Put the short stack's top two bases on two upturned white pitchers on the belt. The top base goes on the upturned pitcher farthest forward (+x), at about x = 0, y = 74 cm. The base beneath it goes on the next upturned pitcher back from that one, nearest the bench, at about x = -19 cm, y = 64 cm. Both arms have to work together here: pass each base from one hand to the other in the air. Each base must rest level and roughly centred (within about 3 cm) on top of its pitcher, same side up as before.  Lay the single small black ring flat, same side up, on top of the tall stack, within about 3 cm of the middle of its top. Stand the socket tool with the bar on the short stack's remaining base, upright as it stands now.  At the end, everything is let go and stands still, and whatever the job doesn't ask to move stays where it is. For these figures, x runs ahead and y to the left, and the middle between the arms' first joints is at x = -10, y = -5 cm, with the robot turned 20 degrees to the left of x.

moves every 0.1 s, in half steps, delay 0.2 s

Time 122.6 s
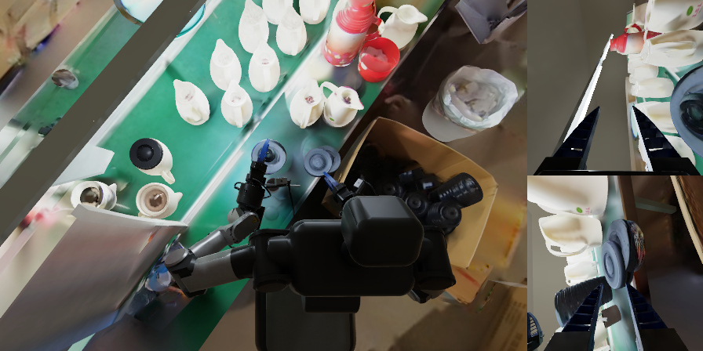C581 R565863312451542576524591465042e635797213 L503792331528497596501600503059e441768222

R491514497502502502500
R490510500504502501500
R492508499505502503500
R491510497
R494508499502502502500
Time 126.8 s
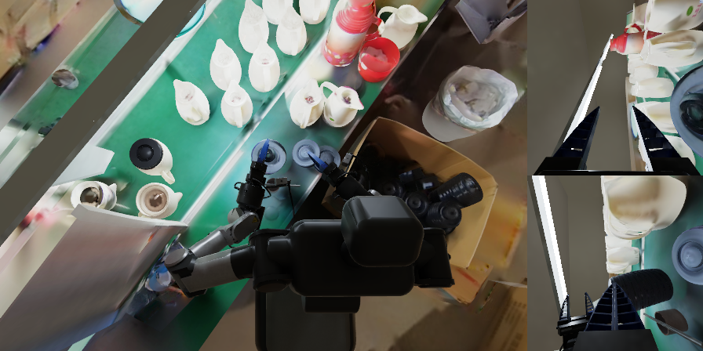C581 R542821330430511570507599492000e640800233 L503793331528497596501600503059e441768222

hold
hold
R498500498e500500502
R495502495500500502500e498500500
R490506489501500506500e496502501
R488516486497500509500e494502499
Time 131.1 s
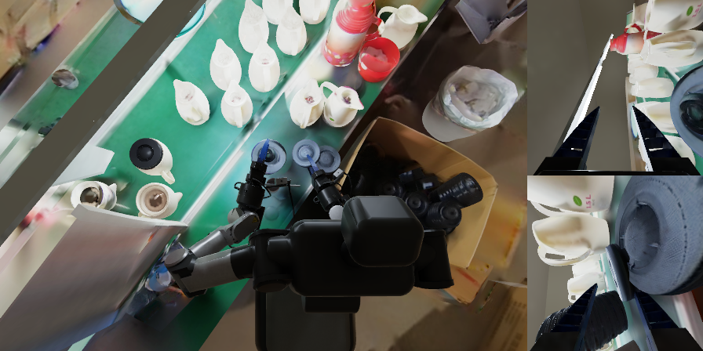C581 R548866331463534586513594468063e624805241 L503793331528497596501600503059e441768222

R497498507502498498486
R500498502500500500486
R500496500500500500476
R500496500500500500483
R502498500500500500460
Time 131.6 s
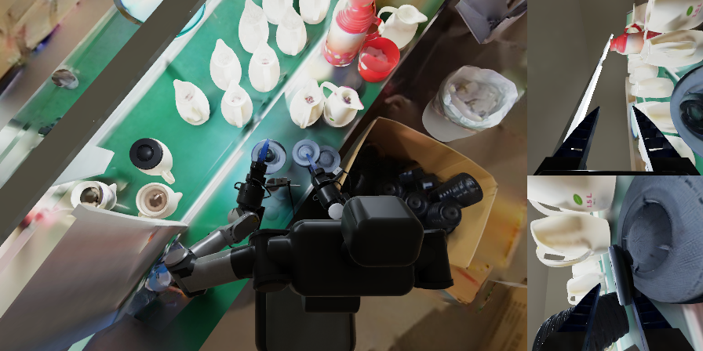C581 R547866333462534586513594469044e625805245 L503793331528497596501600503059e441768222

R502500500500500500465e505498509
R502500500500500500478e505498509
R500498502502498500483
R500498502500500500483
R500500502500500498483
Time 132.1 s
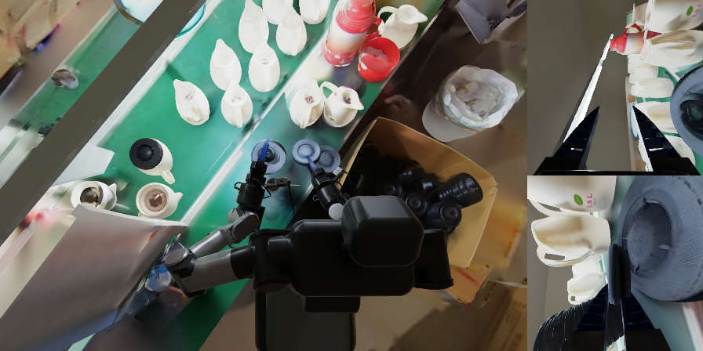C581 R547866333462534586513594469018e625804245 L503793331528497596501600503059e441768222

hold
hold
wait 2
R498478500
R500460500
R500422502505494505490
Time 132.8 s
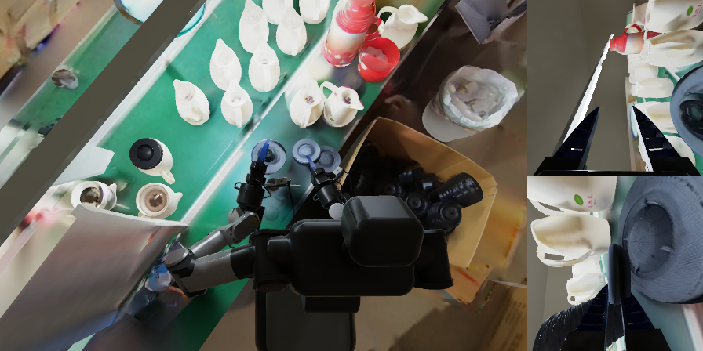C581 R547865333463535586515594468018e628804245 L503793331528497596501600503059e441768222

R503398504507488507490
R503380506509484507490
R501376506509482507490
R493372509511480508490
R486370512513478508490
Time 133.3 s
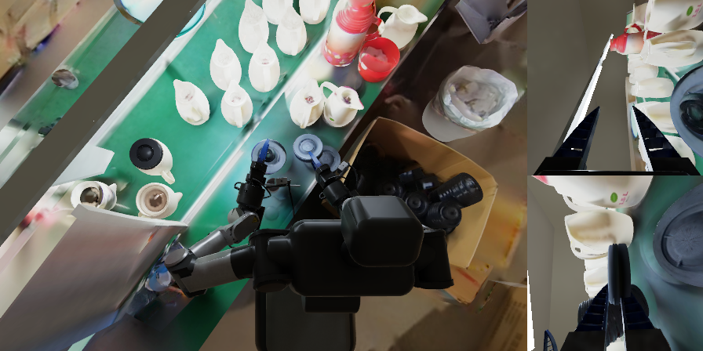C581 R547841333452530583513596474018e639800247 L503793331528497596501600503059e441768222

R468376515513474508490
R452380518516470510490
R434392520518468511490
R425400526518468511490
R419416529516470510490
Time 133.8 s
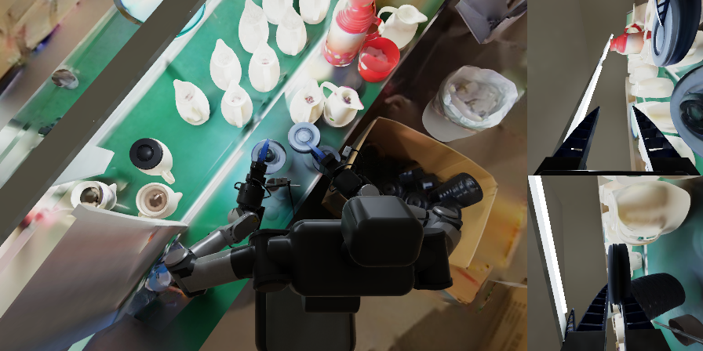C581 R538812336432516571509599487018e648792261 L503793331528497596501600503059e441768222

R418426531516472510490
R429444525513476508490
R443456523511482506490
R452468520509486505490
R456470517507486505490
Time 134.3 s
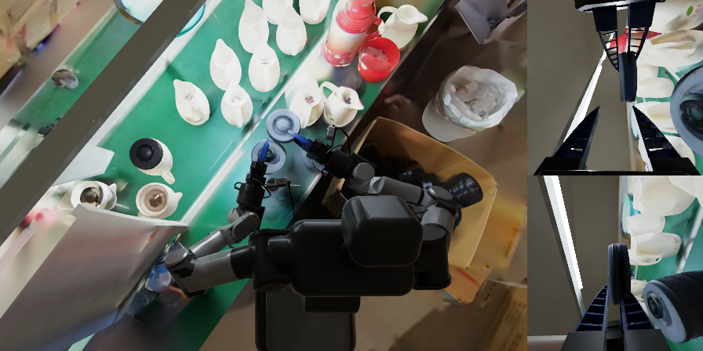C581 R519796341416502554503600500018e642788276 L503793331528497596501600503059e441768222

R476482512505492503490
R493492509
hold
hold
hold
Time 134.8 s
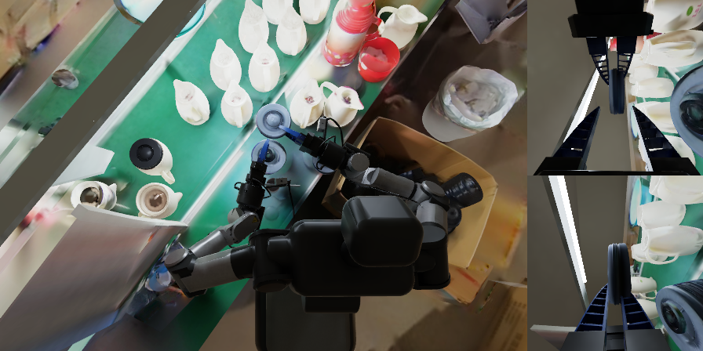C581 R513792343413498549500600503018e636788279 L503793331528497596501600503059e441768222

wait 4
R499500496 L501500504
R497502492 L501498508
R496502490 L504498510
R496502488500500498490 L504496510502500500493
R496500488 L502498510500500500493
R496498488 L502498510
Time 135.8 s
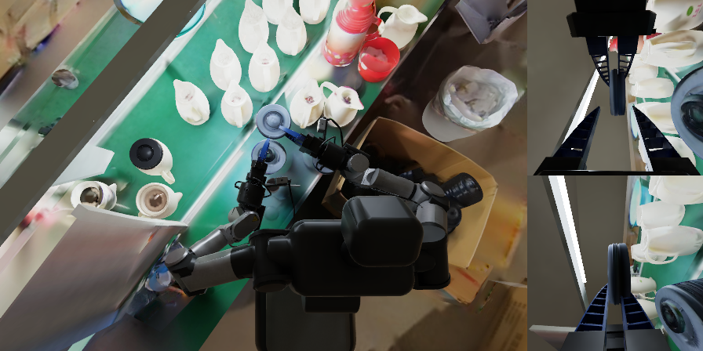C581 R513792342413499550501600503018e636789279 L504792333528497596501600503057e442769223

R497500492 L501496506
R497500494 L503494506
R497502492 L503496508
R496502488 L504494510
R497500492 L503496508
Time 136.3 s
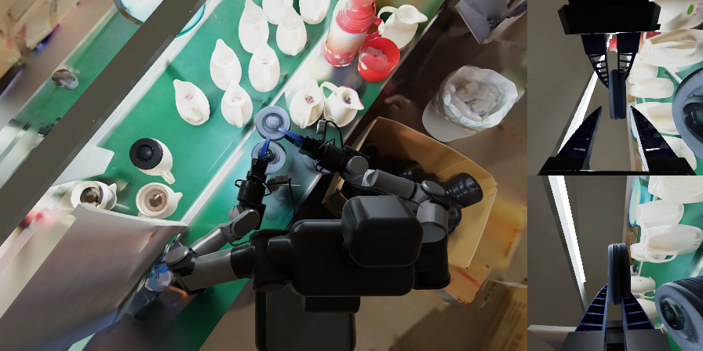C581 R513792341413499549501600504018e637788279 L504792334528498596501600502053e442769224

R497500492 L503498508502500500493
R496500490498502500490 L501498508502500500493
R496500490 L501498508
R497500492 L503498504500500500460
L500500502500500500460
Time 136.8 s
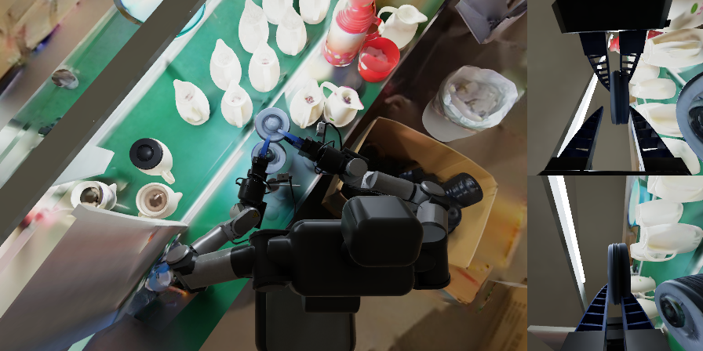C581 R512792339414499550501600503018e637788279 L504792335528497596501600503047e442770224

L500498502500500500467
L502498502500500500483
L502498502500500500483
L500498502502500500483
R498500498502498500540
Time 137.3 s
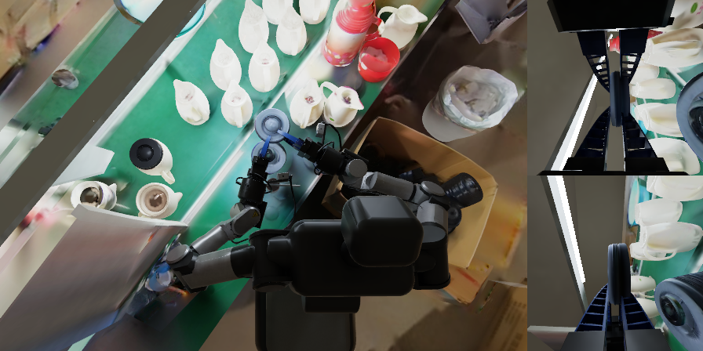C581 R512793339414500550501600502018e637788279 L504792336528498596501600502018e442771225

R498500498500498500540
R500500502500500500540
R503502506500502500522
R503502504500502498508
R503504504
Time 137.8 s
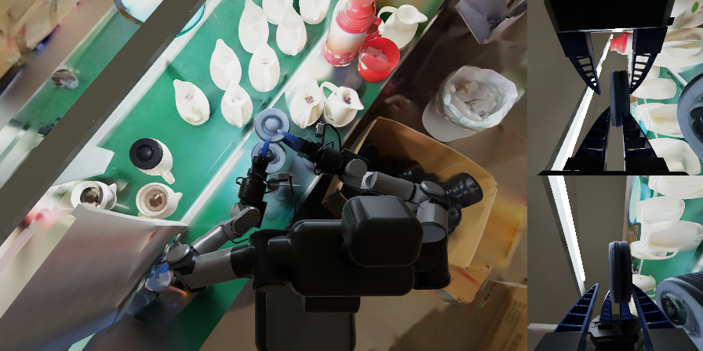C581 R512792338413499549501600504064e637788279 L504792336528497596501600503018e442771225

hold
hold
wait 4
L487492506502494498490e504504497
L445472521509476495490e514520488
L379450531519450493490e530542473
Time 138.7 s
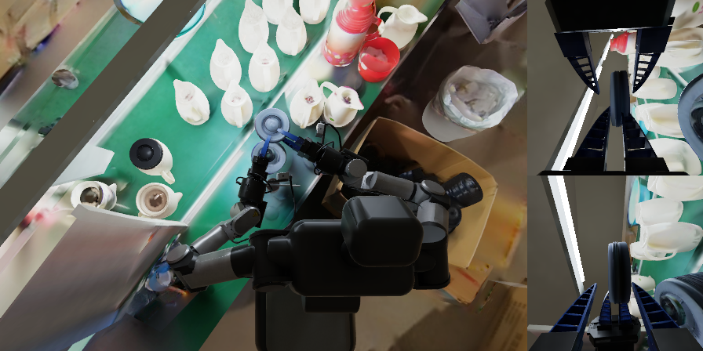C581 R512792339413500550502600503065e637788279 L504792336527496596501600503018e444773223

L315448521521424491490e548560460
L261466489514404488490e566568453
L227498435504390485490e579570449
L223538373491382483490e589564448
L251574318480384479490e595556449
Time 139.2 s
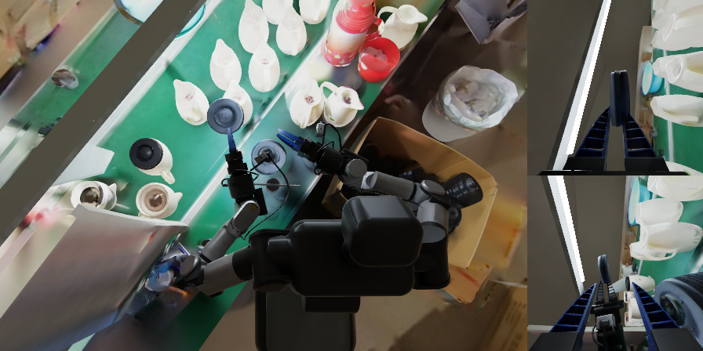C581 R512792339413500550502600503065e637788279 L455782336458484589501598518018e456785216

L303598286474394476490e594544455
L361602283470410474490e585530462
L419588316474432476490e567520473
L461554383483458484490e540510484
L486522450493484493490e517504493
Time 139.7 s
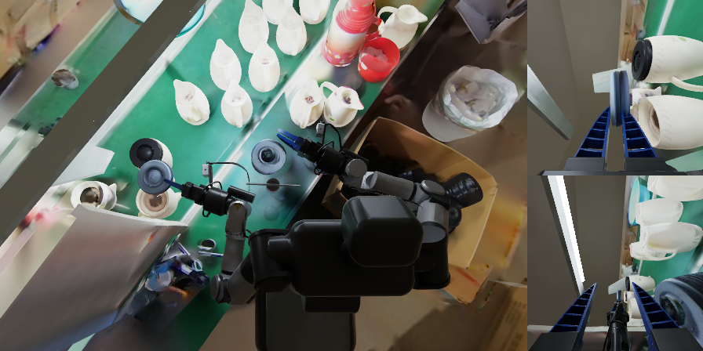C581 R512792339413500550502600503065e637788279 L410804287404512525513599500018e476796206

L496504488
L497498496
L497498496
hold
hold
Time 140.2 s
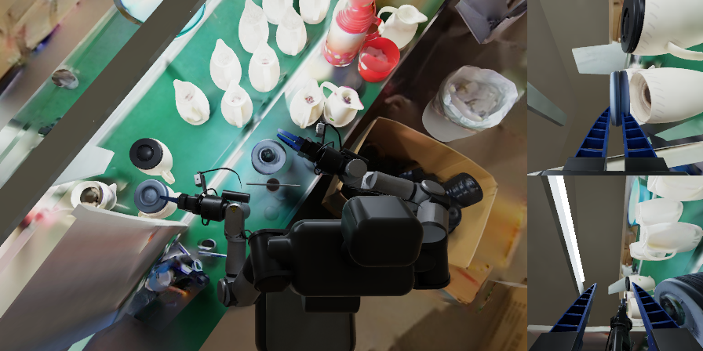C581 R512792339413500550502600503065e637788279 L409807281403516518516599498018e480797204

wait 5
L496506499
L491514497498500498490
L489522494497498496490
L487522494
L489522496500500498490
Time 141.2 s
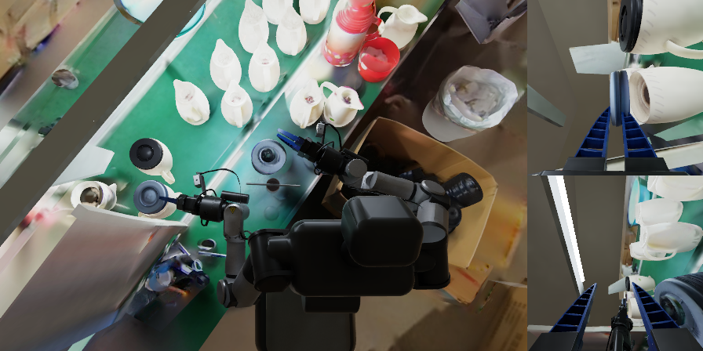C581 R512792339413500550502600503065e637788279 L407809281403518518517598497018e480797204

L493524497
L495524497
L498524498500500498490e490496502
L500516498500500498514e490496502
L500506500498500500514
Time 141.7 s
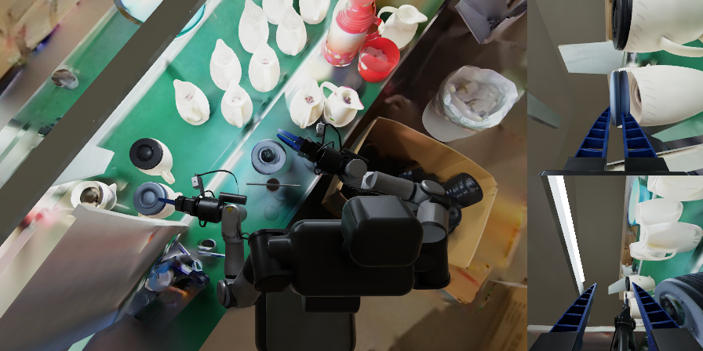C581 R512792339413500550502600503065e637788279 L406814280403519518518598497018e480796204

L500502500498500500511
hold
hold
hold
hold
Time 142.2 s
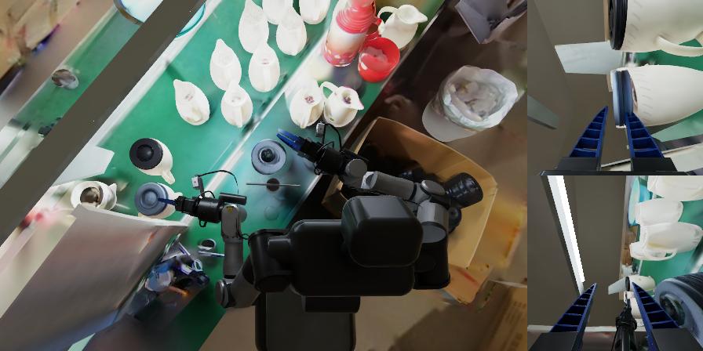C581 R512792339413500550502600503065e637788279 L405815280403519518519598497030e479796203

L510502498
L520504497
L526504496
L525504494
L525498494
L525494494
L533478493500500498519e499496494
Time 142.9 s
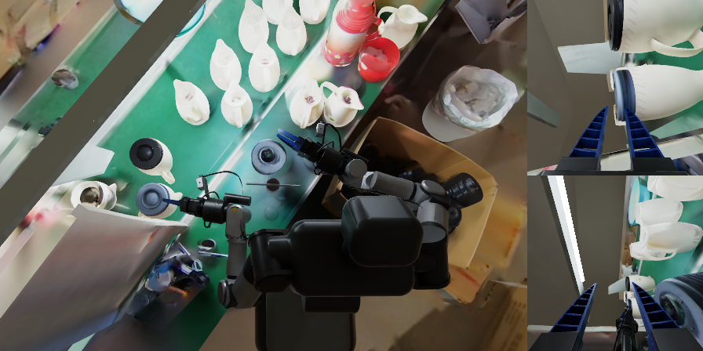C581 R512792339413500550502600503065e637788279 L410815279403519518518598496030e481796203

L543464489500500498519e501496492
L541460494502500500522
L538468494502500500513
L524484496500500500507
L510496496
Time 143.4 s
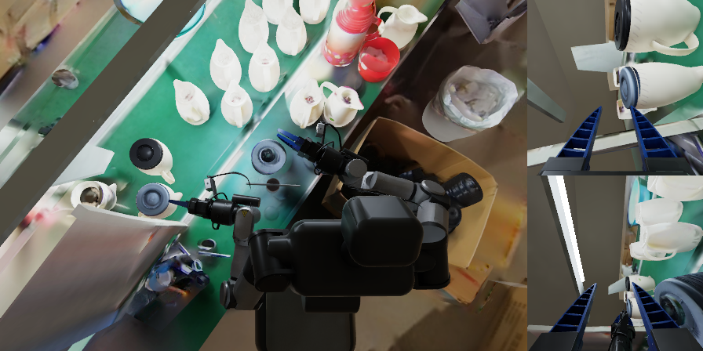C581 R512792339413500550502600503065e637788279 L420807278403519518519598497058e482796201

hold
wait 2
R500498498e500502498
R497498492502496500500e499502496
R491494483506494501500e499504496
R488494474510492500500e497504496
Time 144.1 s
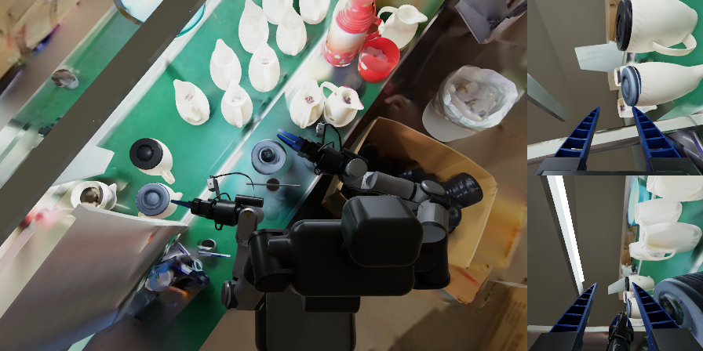C581 R512793339413500550502600503065e637788279 L421807277403519518519598496059e483796201

R484498462512488498500e497506494
R481500454514486496500e497506492
R478500447516484496500e497506492
R476502437519482495500e497508492
R475508429519480493500e496508490
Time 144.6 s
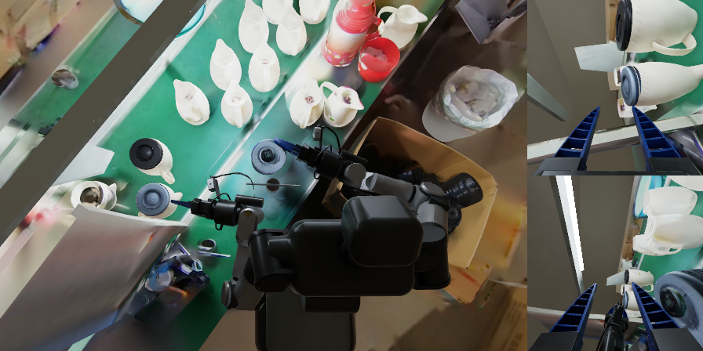C581 R508792329408497540504599516065e637789278 L421807277403519517519598496059e483796201

R476512425521480491500e497506492
R477518421524478488500e496508490
R479526416524476488500e496512484
R481534418524476486500e494512485
R485540419524476484500e496510486
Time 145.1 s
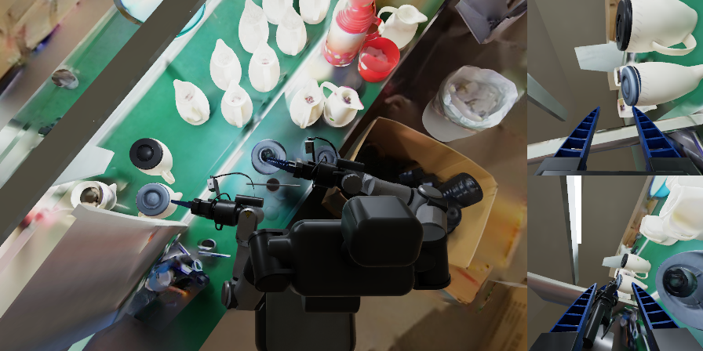C581 R502797310402500521508592538065e636791275 L421807277403519517519598496059e483796201

R490548421526478482500e496510484
R492556424525480480500e496512484
R497562430527480476500e496512484
R503566439527482476500e496510484
R506568448527484476500e495510483
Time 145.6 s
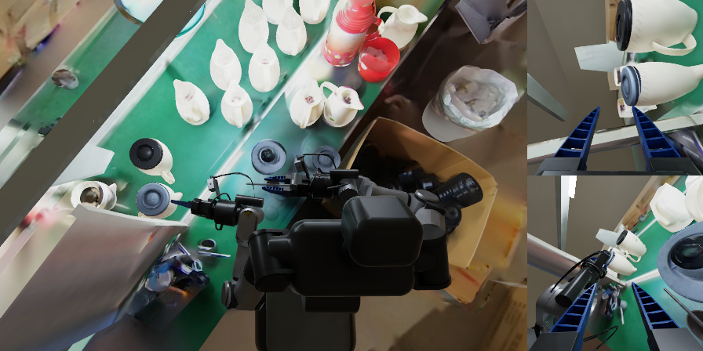C581 R501811292401516504515578561065e635794271 L421807277403519517519598496059e483796201

R512572458526486474500e493510483
R515570467526490474500e493510483
R517568479526492474500e495510483
R520566487526494474500e493510483
R524560498524498474500e494508485
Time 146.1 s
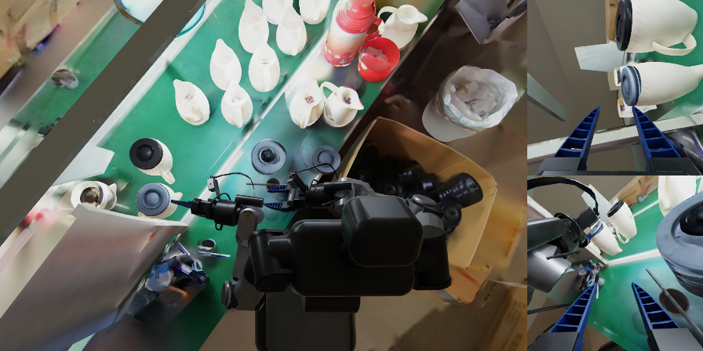C581 R504830283408539501524554580065e634796267 L421807277403519517519598496059e483796201

R525554506524500474500e496508484
R526546514525500476500e494508485
R525540518523502478500e496508486
R526534524521506480500e496506486
R526526524520506483500e496506486
